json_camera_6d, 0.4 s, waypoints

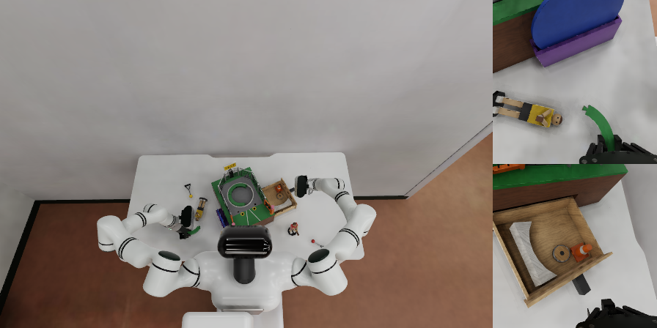R 273 104 1473, -25 6 97, 2 -100 6, 0. L -286 339 1410, 24 46 86, 1 88 -48, 16. Camera 1441, -2 -48 -88
{"right": {"position": [0.273, 0.104, 1.473], "rotation": [-0.969, -0.035, -0.245, 0.021, -0.998, 0.063], "gripper": 0.000}, "left": {"position": [-0.286, 0.339, 1.410], "rotation": [0.971, -0.120, -0.204, 0.009, 0.880, -0.475], "gripper": 0.016}}

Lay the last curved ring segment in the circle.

{"right": {"position": [0.280, 0.106, 1.479], "rotation": [-0.968, -0.048, -0.244, 0.033, -0.997, 0.066], "gripper": 0.000}, "left": {"position": [-0.287, 0.340, 1.410], "rotation": [0.971, -0.121, -0.205, 0.009, 0.880, -0.475], "gripper": 0.004}}
